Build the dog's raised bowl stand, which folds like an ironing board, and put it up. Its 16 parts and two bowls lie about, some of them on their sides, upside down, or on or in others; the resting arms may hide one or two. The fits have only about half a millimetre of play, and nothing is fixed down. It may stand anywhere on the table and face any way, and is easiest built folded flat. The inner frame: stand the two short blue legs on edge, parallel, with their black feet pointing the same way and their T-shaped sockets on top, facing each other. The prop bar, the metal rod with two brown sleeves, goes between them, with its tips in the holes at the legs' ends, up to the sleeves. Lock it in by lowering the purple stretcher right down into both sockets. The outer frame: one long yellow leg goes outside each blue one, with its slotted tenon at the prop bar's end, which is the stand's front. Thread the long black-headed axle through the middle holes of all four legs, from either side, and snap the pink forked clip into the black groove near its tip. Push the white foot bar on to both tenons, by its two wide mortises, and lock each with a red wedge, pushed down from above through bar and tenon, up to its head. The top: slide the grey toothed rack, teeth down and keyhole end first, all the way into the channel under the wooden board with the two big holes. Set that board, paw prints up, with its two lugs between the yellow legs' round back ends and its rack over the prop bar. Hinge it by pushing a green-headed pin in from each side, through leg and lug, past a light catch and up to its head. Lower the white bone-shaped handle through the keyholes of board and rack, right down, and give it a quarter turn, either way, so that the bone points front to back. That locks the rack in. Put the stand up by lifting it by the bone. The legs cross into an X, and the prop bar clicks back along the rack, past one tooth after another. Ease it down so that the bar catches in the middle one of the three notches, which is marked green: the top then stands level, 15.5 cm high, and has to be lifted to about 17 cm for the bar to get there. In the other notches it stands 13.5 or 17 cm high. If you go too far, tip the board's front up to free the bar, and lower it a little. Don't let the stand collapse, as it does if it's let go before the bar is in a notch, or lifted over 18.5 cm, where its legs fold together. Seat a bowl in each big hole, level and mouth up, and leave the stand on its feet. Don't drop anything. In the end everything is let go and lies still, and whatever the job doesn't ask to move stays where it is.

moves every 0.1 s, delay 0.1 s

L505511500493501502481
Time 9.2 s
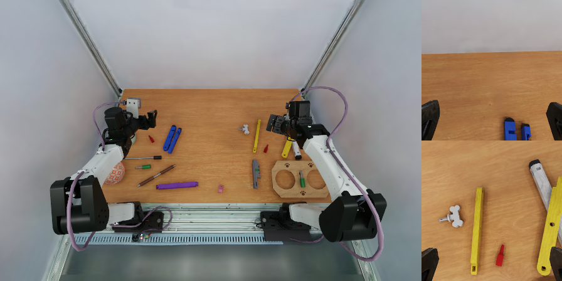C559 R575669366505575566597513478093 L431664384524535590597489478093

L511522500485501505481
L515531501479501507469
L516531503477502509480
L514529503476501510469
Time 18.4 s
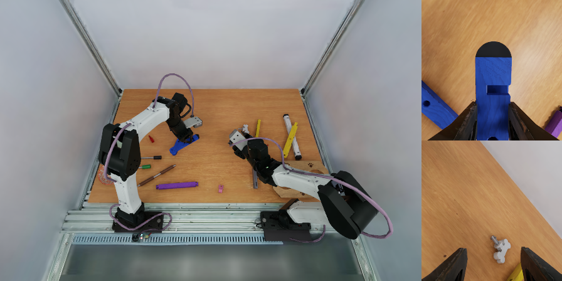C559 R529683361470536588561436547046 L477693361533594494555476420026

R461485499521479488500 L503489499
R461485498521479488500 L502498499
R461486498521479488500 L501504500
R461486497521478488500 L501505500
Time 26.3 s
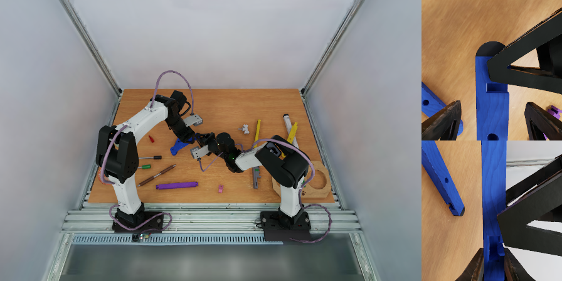C559 R483691365426524563486403520014 L478690360535594495554475420056

R500496500
R500496500 L497491502
R500497500 L493482502501500500500
R500497500 L491474503
R500496500 L488469504
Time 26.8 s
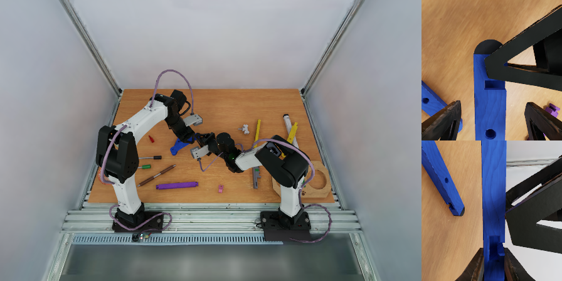C559 R483691365426524563486403520014 L477688360535594494554475420056

R500497500 L481470503
R500497500 L476472501
R499498497496504502490 L466483499
R499500493492509504490 L459490498
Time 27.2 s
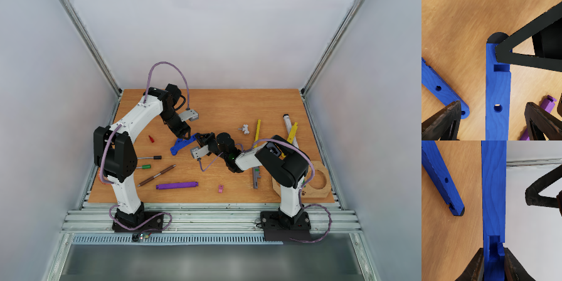C559 R483691365426524563486403520014 L472683362534594494555475420056

R499500492490510504490 L463492498503501499500
R500502491485514505490 L476492495503502499500
R504504492482518505490 L491491493503503498500
R506506491478521506490 L498490494503503498500
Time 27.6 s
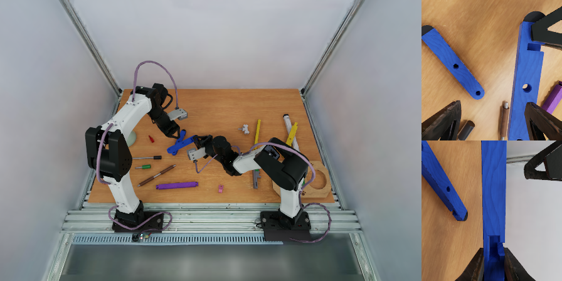C559 R480691362430526567490404527014 L462683363534594494557475422056

R505507490477522506490 L500491494502502498500
R505506491477523507490 L501490494502502498500
R505504494477524507490 L501490494502502498500
R506504493477525507490 L501491495
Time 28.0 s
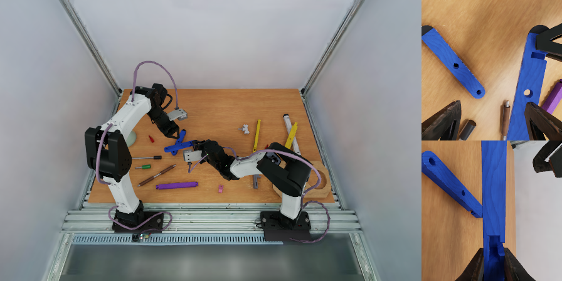C559 R480693357441536572500411545014 L462683363534594494555475420056

R507506492477525507490 L501493496
R508507491477525506490 L502498498
R509508490477525506490 L501502499
R509508489477525506490 L501503500
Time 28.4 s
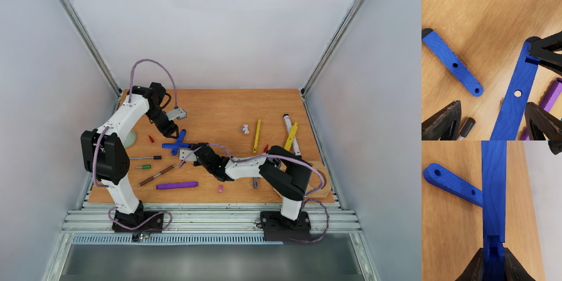C559 R478694353454549574518423561014 L462680361535594496554476419056

R509508488477525505490 L501502500
R510509487477525505490 L500502501
R510511486477524504490 L500502501
R512515485477524503490 L500502501
